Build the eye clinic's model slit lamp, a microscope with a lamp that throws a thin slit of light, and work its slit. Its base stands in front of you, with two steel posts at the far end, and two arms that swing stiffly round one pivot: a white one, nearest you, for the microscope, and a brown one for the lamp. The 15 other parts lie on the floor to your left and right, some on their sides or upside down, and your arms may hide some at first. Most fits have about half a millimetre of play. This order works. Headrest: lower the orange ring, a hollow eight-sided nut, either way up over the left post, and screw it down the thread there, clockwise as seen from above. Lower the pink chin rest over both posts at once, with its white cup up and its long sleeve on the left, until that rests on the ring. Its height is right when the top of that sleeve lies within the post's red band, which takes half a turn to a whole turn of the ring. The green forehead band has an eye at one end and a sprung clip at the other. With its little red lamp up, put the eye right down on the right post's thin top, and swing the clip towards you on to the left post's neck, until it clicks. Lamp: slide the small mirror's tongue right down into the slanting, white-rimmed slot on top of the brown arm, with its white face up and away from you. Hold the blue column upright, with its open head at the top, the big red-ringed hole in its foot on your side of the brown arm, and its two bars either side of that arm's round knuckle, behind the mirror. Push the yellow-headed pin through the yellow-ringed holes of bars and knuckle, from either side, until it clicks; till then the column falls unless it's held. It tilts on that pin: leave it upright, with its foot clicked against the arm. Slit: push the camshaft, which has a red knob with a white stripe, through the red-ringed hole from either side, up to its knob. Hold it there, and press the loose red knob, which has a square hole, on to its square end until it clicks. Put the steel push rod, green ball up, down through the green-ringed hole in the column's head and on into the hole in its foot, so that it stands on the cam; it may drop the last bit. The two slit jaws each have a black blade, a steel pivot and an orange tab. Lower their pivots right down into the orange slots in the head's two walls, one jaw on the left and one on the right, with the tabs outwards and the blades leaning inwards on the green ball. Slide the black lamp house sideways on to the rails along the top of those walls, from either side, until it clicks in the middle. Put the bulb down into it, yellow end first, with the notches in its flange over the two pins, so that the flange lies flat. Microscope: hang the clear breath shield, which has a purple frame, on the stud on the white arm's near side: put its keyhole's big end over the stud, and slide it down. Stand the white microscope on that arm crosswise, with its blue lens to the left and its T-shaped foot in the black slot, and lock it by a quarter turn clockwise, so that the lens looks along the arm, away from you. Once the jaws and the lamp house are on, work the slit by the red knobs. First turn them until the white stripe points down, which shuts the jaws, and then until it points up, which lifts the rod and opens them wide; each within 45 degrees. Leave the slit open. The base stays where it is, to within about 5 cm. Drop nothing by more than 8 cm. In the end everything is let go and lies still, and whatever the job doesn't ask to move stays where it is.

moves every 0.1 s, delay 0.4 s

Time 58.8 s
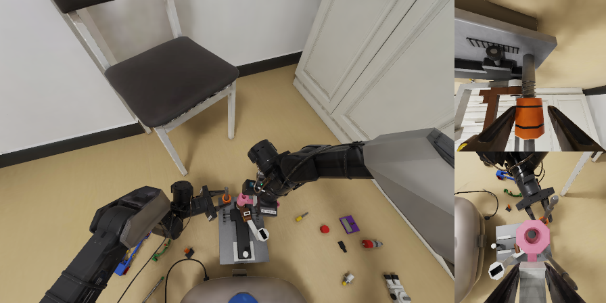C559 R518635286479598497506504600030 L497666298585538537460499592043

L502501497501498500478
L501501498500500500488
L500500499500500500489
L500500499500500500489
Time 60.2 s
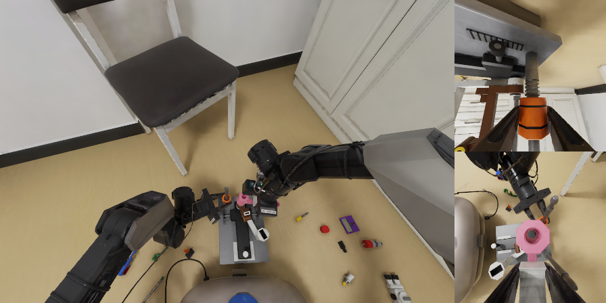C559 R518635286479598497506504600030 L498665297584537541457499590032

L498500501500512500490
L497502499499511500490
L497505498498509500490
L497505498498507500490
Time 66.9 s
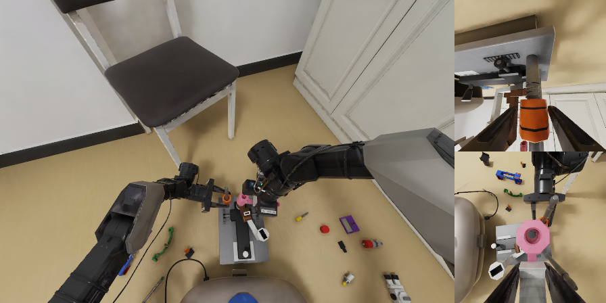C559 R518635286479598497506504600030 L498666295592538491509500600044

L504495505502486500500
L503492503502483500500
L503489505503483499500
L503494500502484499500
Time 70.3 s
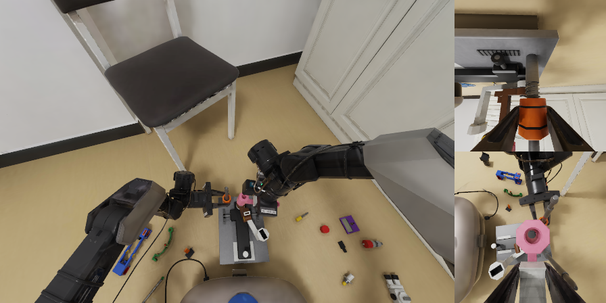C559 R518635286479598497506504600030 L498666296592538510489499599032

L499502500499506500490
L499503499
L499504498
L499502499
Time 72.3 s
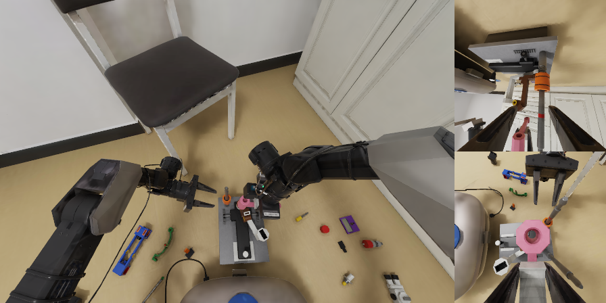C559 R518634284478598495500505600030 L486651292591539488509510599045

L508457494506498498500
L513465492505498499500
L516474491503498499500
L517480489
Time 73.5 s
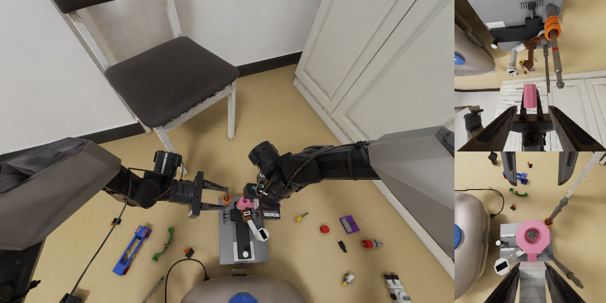C559 R518634284478598495500505600030 L496624285593537498501503600045

L508504497
L505502498
L503501499
L502500500
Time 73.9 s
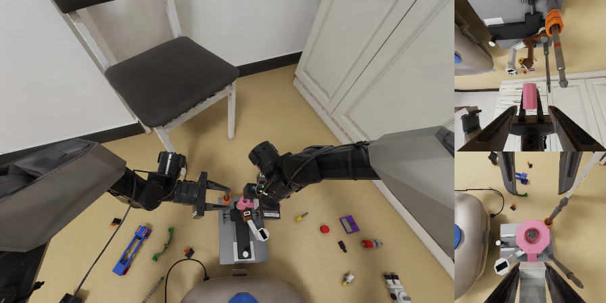C559 R518634284478598495500505600030 L499624285593537498501504600045

L502500500
L502500500
L502500499
hold
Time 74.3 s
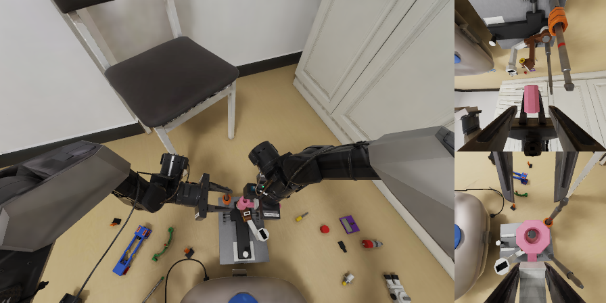C559 R518634284478598495500505600030 L500625284593538498501504600045

hold
hold
hold
L507503500499500500500
L514505499
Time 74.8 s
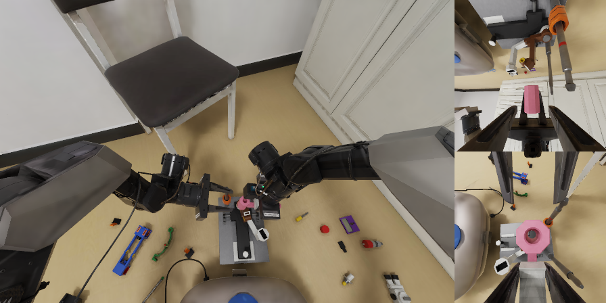C559 R518634284478598495500505600030 L500625284593537497501504600045

L518507497
L518508496499500499500
L517509497
L516510497
L512507498
L507504499
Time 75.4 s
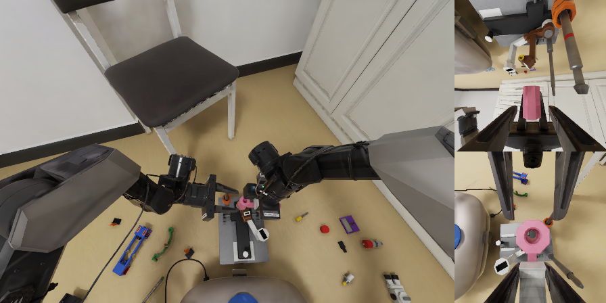C559 R518634284478598495500505600030 L505627284593537497501505600045

L502501500
hold
L500500500499500500467
L500500501500500500467
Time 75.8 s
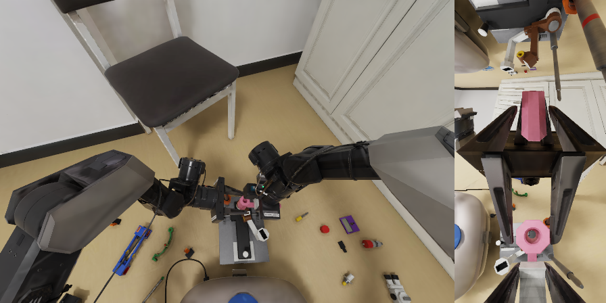C559 R518634284478598495500505600030 L511629283593536497501506600045

L500500501500500500480
L500500500500500500485
L500500500500500500485
L500500500500500500485
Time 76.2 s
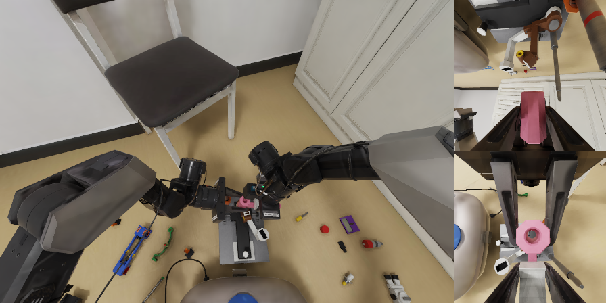C559 R518634284478598495500505600030 L511629283593536497501506600030

R500500500500500500514
R500500500500500500511
R500500500500500500508
hold
hold
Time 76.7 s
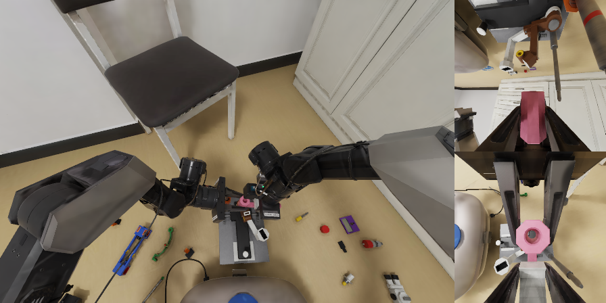C559 R518634284479598495500505600031 L511629284593536497501506600028

hold
R502490501
R505480502
R506471505 L491492504
R506467507502501500500 L481485508501499498490
R510467499500501499500 L477475519503497496490
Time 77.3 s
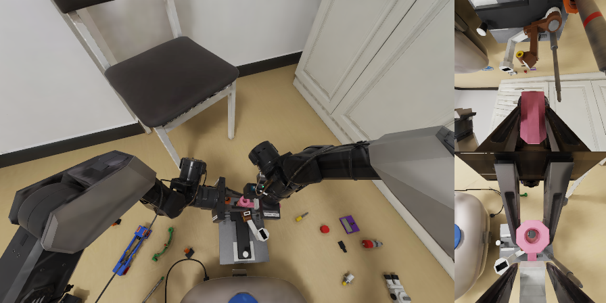C559 R518633283479598495500505600040 L511630284593536497501506600028

R515467491498501498500 L476467530505495494490
R511479493 L479466530505495494490
R504490499 L482471526505496495490
R501498501 L484477521505496495490
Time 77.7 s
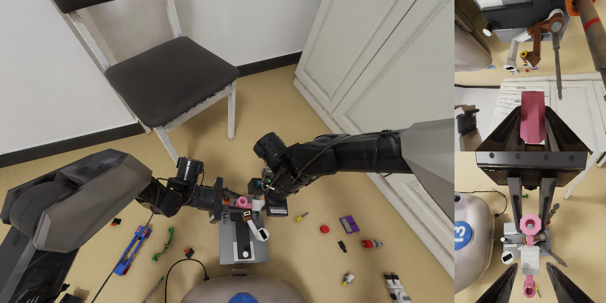C559 R521624284480598494500506600040 L508627284594535496501508600028

L490486513503498497490
L494501506
L497511502
L498514501
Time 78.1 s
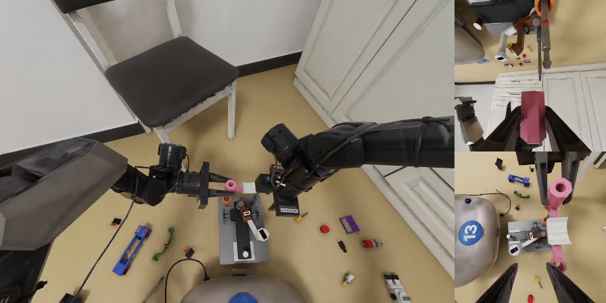C559 R524617282481598493500507600040 L501617293596527503496503600028

L497515500
L497512500
L497509501500499500490
L498508501
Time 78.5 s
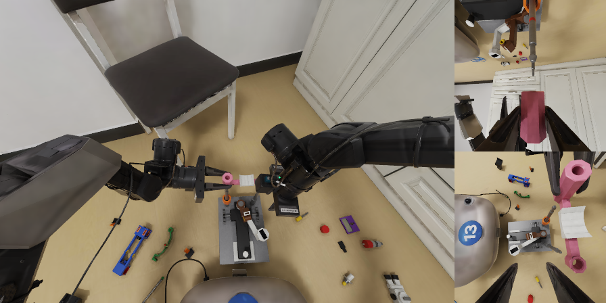C559 R524617282481598493500507600040 L499616296597525504495501600028

L499508501
L500509501
L499507501
L499504500
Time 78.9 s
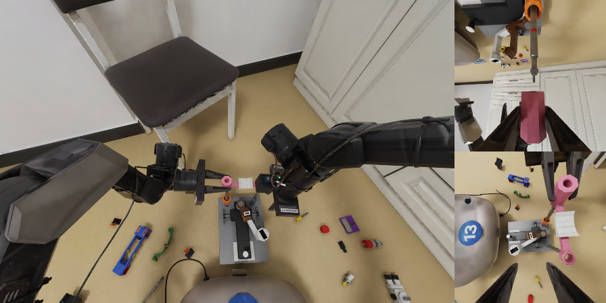C559 R524617282481598493500507600040 L499620295597525504495501600028

hold
hold
hold
hold
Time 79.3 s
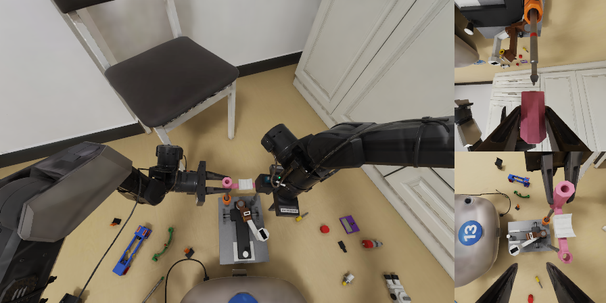C559 R524617282481598493500507600040 L499622295597525504495501600028

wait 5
L499502501
L499505500499499499490
L499507500
L499509499501500499490
L500510498
L500510499
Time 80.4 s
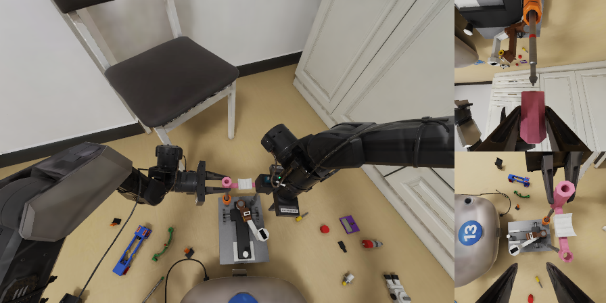C559 R524617282481598493500507600040 L499622296597525505494501600028

L500510499
L500510500
L500510500
L500511499
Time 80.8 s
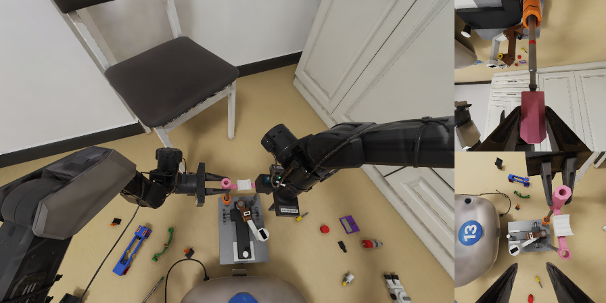C559 R524617282481598493500507600040 L498625296597524506494501600028

L500507499
L500506499
L500505500
L500505500
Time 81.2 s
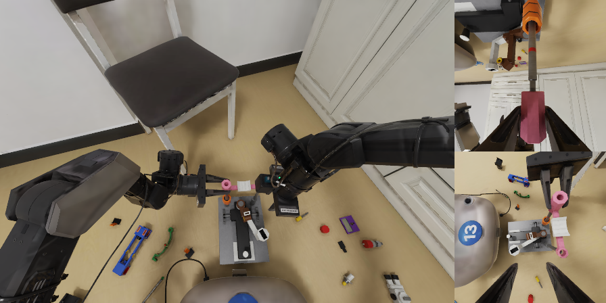C559 R524617282481598493500507600040 L498629296597524506494501600028

L500505499
L500505499
L500505499
L500505500
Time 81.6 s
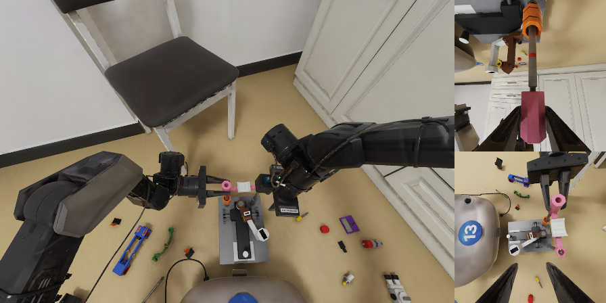C559 R524617282481598493500507600040 L498631296597524506493501600028

L500505500
L500504499
L500502500
hold
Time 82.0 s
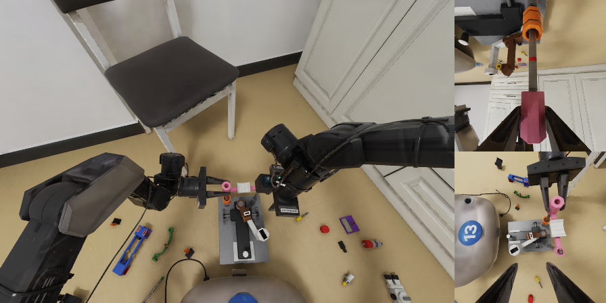C559 R524617282481598493500507600040 L498632296597524506493501600028

hold
L500505500
L500508500
L500516499
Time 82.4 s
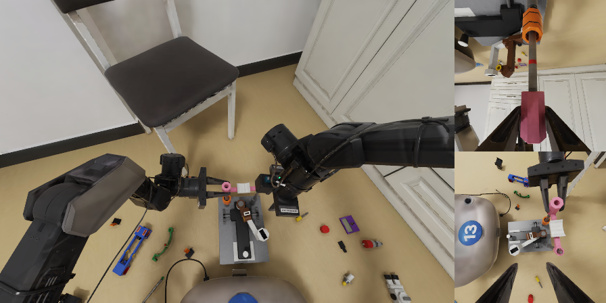C559 R524617282481598493500507600040 L498633296597524506494501600028

L500522499
L500526498
L500527498499500501490
L500526498
L500523498
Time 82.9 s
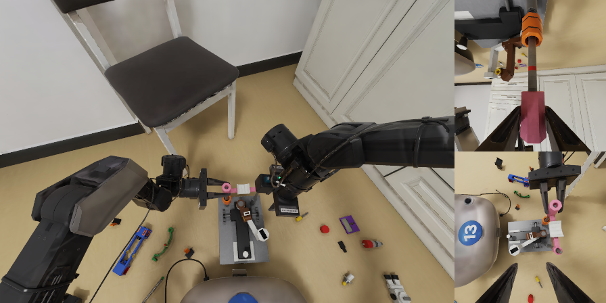C559 R524617282481598493500507600040 L498637296597524506494501600028

L500517497
L500515498
L500513498
L500513498
